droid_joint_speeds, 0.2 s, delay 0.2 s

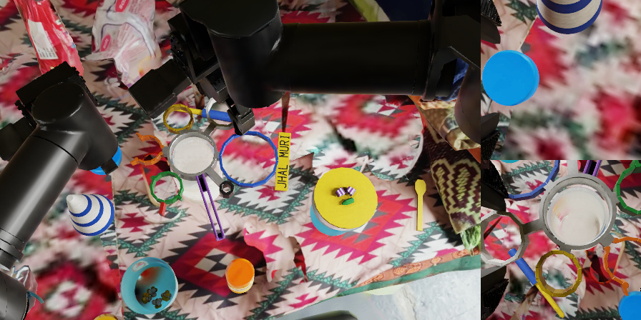R joints -93 -18 102 -85 -9 41 74, 503 -46 176, -1 -4 -100, 90 43 -3, 67. L joints -59 19 -66 -58 160 -59 72, 547 214 35, 0 1 -100, 91 42 0, 82. Camera 158 6 865, 34 -8 -94, -23 -97 0

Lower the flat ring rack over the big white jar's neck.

[0.03, 0.02, 0.01, 0.03, 0.01, -0.01, -0.02, 0.69, 0.00, 0.00, 0.00, 0.00, 0.00, 0.00, 0.00, 0.00]
